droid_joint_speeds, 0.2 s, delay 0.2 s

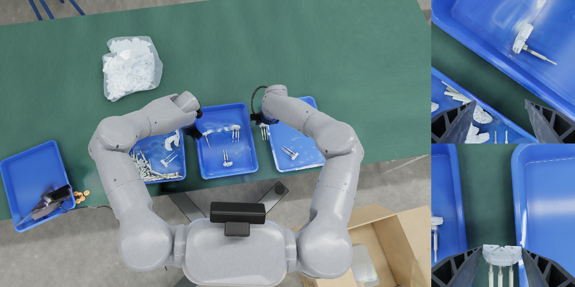R joints -5 -69 -38 -59 149 42 -30, 510 -146 73, 7 1 -100, 10 -100 -1, 38. L joints 1 -60 38 -75 -98 53 -1, 445 172 78, 1 1 -100, -68 -73 -1, 52. Camera -2 44 1268, 33 1 -94, 4 -100 0

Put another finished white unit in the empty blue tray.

[-0.03, 0.18, -0.06, 0.15, -0.24, 0.12, 0.32, 0.59, -0.19, -0.27, 0.30, -0.24, -1.33, -0.54, 0.89, 0.36]
